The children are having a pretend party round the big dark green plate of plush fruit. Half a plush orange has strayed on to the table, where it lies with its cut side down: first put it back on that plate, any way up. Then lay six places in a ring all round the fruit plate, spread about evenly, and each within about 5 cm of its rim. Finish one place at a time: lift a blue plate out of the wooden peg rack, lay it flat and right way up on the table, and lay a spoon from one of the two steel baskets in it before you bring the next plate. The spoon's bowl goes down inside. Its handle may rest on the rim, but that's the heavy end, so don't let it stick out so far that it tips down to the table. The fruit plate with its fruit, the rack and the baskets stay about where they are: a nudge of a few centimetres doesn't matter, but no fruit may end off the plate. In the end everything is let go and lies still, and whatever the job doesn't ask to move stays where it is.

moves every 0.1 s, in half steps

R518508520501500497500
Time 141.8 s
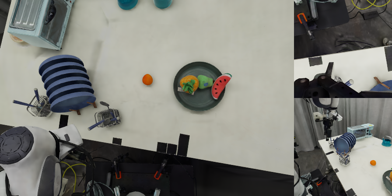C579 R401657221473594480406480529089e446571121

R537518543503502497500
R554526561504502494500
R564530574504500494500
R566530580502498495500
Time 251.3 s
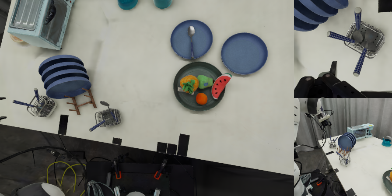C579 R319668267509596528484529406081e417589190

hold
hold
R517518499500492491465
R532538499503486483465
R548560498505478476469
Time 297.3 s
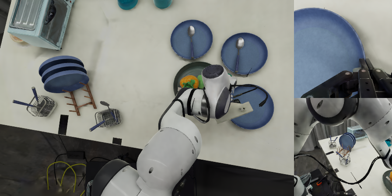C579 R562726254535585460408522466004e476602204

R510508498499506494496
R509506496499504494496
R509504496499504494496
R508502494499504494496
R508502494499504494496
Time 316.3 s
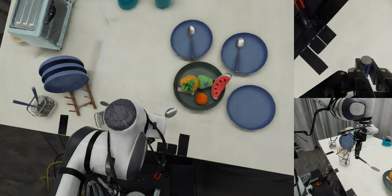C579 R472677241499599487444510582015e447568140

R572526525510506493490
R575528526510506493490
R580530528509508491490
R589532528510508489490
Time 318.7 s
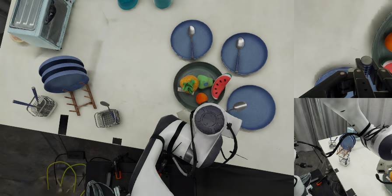C579 R539698252521598503468504595015e463573170

R591516532509506490490
R591518532509506490490
R594520535509506490490
R603522535509508490490e533540564
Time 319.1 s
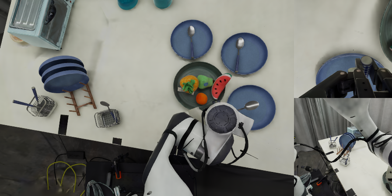C579 R551700253526597504471503596015e468577175

R587518533509506491490e527536556
R581536534507506492490
R575550535507504492490
R566554534507504492490
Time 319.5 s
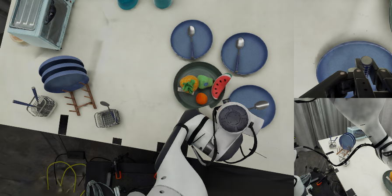C579 R561706254528596505475502597015e472581182

R552562529506502493490
R542560525506502493490
R532552523506500495490
R527542521505500496490
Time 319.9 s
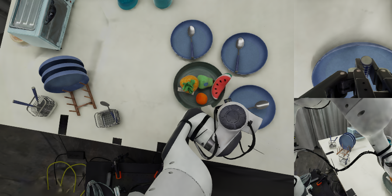C579 R564715255530595505475502597015e475586188

R522532521505500498490
R520524520505500498490
R518520520507500497490
R516518521507500497490
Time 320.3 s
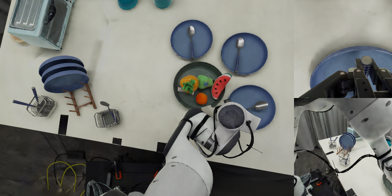C579 R565719255530595505475503597015e477589190

R513518520505500498490
R513518520505500498490
R513516520505500498490
R513512520507500497490
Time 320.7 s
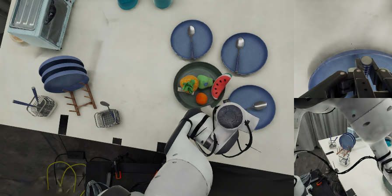C579 R565722255530595505475503597015e477590192

R513506520508502499490
R513502520506502499490
R513500520506502499490
R513498518505500498490
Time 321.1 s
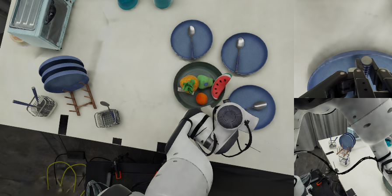C579 R566722256530595506475502597015e478591192

R513500518
R511500515
R509502509
R504502505
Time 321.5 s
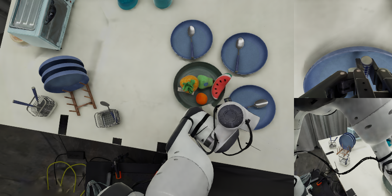C579 R567722258531595507476501597015e478591193

R503500501
hold
hold
hold
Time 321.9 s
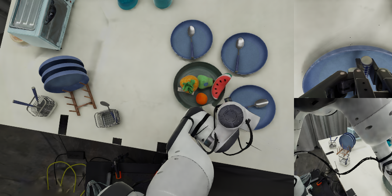C579 R567723258531595508475500597015e478592193

R497498499500500500518
R497498499500500500518
R497498499500500500517
R497498499500500500508
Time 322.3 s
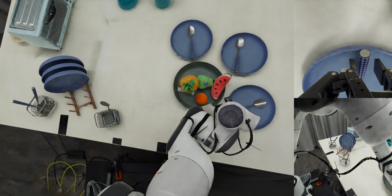C579 R567722258531595508475500597033e478592193

hold
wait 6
R492468497
R488438497
R461404496502498504508
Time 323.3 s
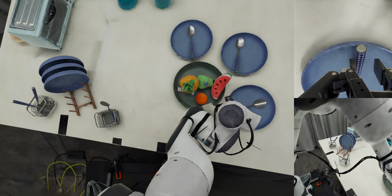C579 R567719260532594509475499597034e477590191

R434382490503496507508
R410394485504494509506
R396416483505494511500
R389440482504492514500
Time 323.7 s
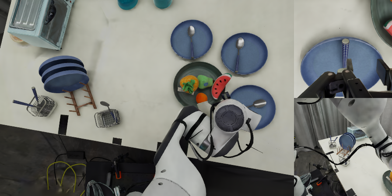C579 R558703262529595514473494596041e471581182

R410468481502494510500
R413472482503494512500
R412472485505494511500
R403466489506492513500
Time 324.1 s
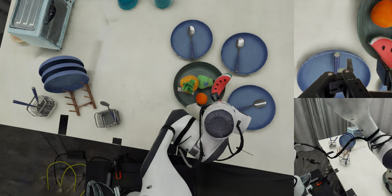C579 R546699262525595518470490595041e466576175

R421470489505494511500
R416466489505494511500
R414464488505492511500
R404462490508492512500
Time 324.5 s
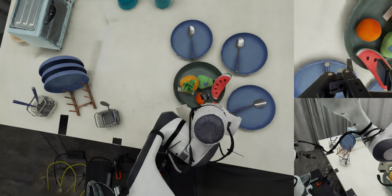C579 R535694263520595523467485593041e462573169

R421468489504494509500
R418466488504494509500
R416464489505494511500
R406462491508494512500
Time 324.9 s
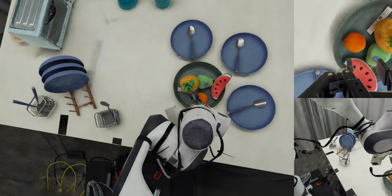C579 R524689264516595527464480591041e458570163

R423468490505494511500
R421466489505494511500
R417464491505494511500
R408460495507492510500
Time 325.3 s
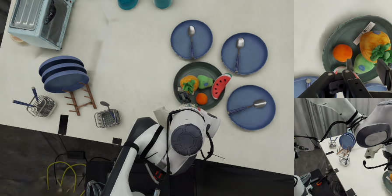C579 R513684266511594531462475589041e455569156

R424468492504494509500
R422466491504494509500
R420464492505494511500
R412460495507494510500
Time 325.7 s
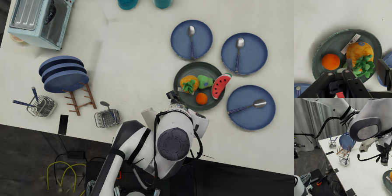C579 R503679267507593535460471587041e452568150

R429468492504494509500
R426466491504494509500
R422464493505496511500
R413458497505496511500
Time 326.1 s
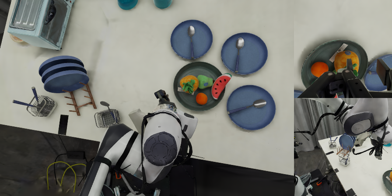C579 R492673268502592538457466584041e449568144

R428468495504496509500
R425466494505498511500
R423464495505498511500
R413460497506498513500
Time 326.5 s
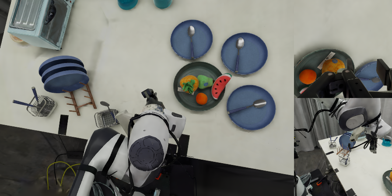C579 R482667270498591542455462581041e448568139

R430466496502500510500
R428464495502500510500
R424464497503500512500
R414458499505500511500
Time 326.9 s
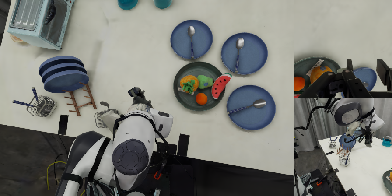C579 R471662272494589545454458578041e446568134

R430468496502500510500
R430466496502500510500
R429464497503500512500
R419458501503500512500
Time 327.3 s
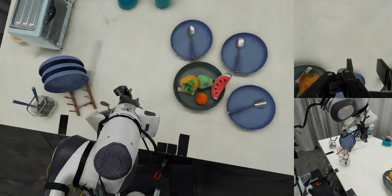C579 R461656273490587548453454575041e446569131

R434466499502500510500
R430464501502500510500
R427462504503500512500
R417458506504500514500
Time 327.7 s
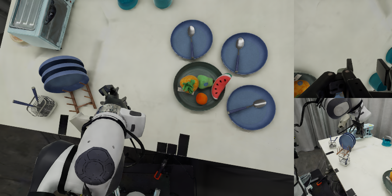C579 R450651274486585550452450572041e445569127

R433464506500500511500
R430466510503498512500
R424466512504498514500
R413466515507496515500
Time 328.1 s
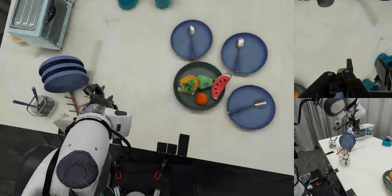C579 R439646275480583552452445569041e446570126

R431472513505498511500
R428478515508498512500
R422482517509496516500
R410484520512494517500
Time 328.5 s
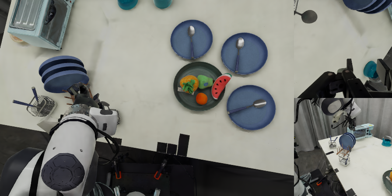C579 R427642276474579555453440564041e447570126

R430492516508494514500
R431506518510492513500
R429516518513490514500
R419524521516488517500
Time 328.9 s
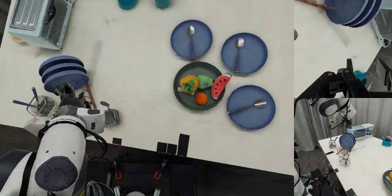C579 R415641278465573559455432557041e449569128

R437526517512490512500
R439536516512490512500
R437542517513488514500
R429548518516486517500
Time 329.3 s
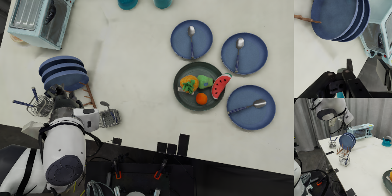C579 R403644278454565561457424548041e454568134

R446542517512490512500
R453542521513490510500
R468528525511494506500
R458534530515492509500
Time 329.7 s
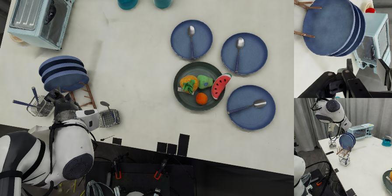C579 R395651278446557562460418541041e457568142

R448546532518490512500
R455540531515492509500
R458548534516490511500
R460550533516490511500
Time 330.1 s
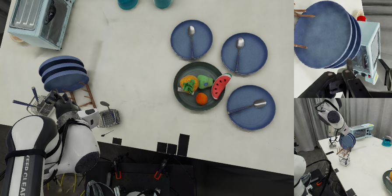C579 R387657278438548562464412532041e453568148

R463552530516490511500
R472550530512494508500
R480544529510496507500
R485538524509496505500
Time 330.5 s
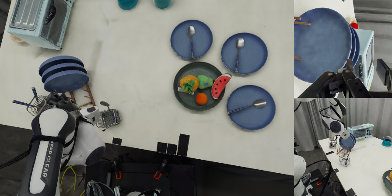C579 R382663279433540562468409524041e449568154

R490532522506496504500
R494528520505498502500
R497526519503500503500
R497524517503500503500
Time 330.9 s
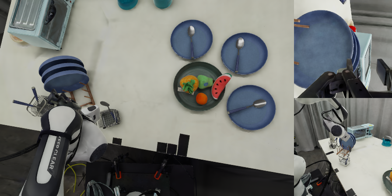C579 R379666280430537562469407521041e446568157

R497524517503498503500
R498526516503498503500
R502522514
R507518515
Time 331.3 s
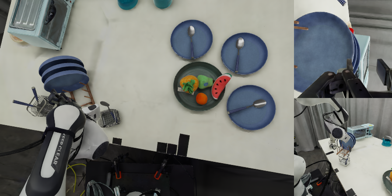C579 R378668281429535561470406519041e445569159

R508514512
R508510512
R508510512
R509510511
R508510512
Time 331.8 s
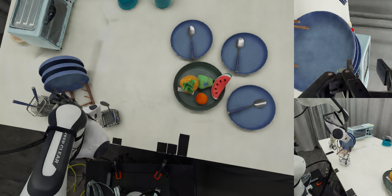C579 R378669281429535561470406519041e444569159

R504508509
R501504506
R497502503
R498498501
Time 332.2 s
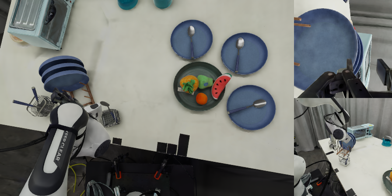C579 R379670282429535562470406519041e443569161

hold
hold
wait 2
R483508510
R467516524
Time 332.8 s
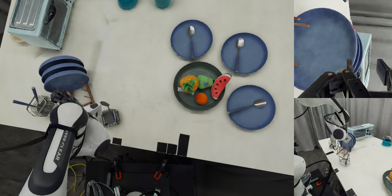C579 R378669283429534562471406519041e442570161

R445526540
R431538551
R432540550
R437542550
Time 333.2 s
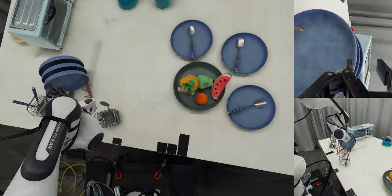C579 R370672289429534562471406519041e436572167

R446536546
R454528540
R463522534
R468518527
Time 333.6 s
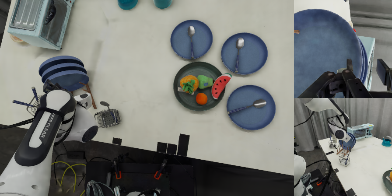C579 R364676294429534562470406518041e430575173

R475514522
R478512519
R479512516
R480512513
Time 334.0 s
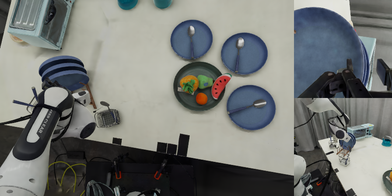C579 R362677297429534562470406518041e427577176

R480512513
R481510511
R485508507498500501480
R489506505498500501480
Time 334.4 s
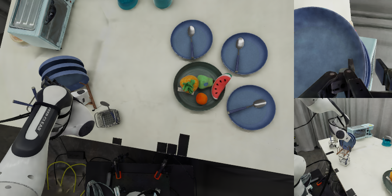C579 R360678298429534562470406518032e425578177

R492504501498500501484
R494502501498500501494
R494502501
R495502498
R495502498
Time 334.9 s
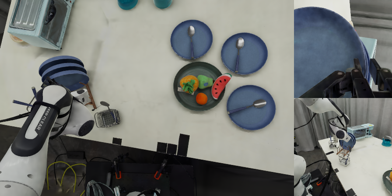C579 R360679298429534562470406518020e425578177

R496502500
hold
hold
hold
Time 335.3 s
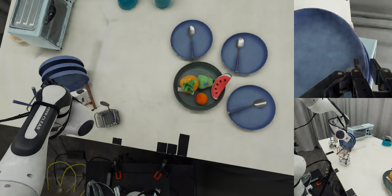C579 R359679298429534562470406518020e425578177

R502500499498500501480
R502500499498500501480
R502500499500500500484
R502500499500500500494
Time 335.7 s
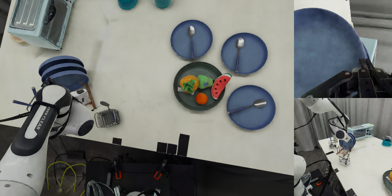C579 R359679298429534562471406519004e425578177

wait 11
R504470494503500501496
R506442489507500501496
R506404489507500501496
R505372487507500501496
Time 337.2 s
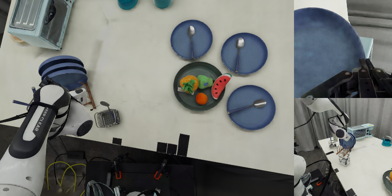C579 R359674299429533562471406517004e427577175

R506348480
R507336471
R537348470492496493496
R568366470483492486496
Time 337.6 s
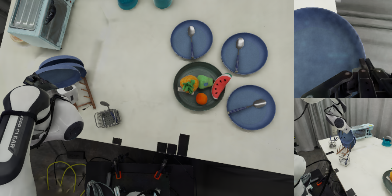C579 R362653297429535561469407517004e435572166

R589400478477492482496
R600428484474492481496
R603454485474492481496
R601472481472492482496
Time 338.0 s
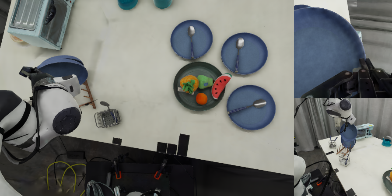C579 R376641298432550553457414527004e443569159

R596478479470490483496
R595476477470488483496
R565480480480490489496
R566478481480492489496
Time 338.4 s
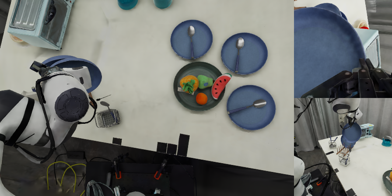C579 R390639296435563543448422536004e448568156

R569480482479490487496
R580480482476488485496
R564480487482492488496
R568486485482492488496
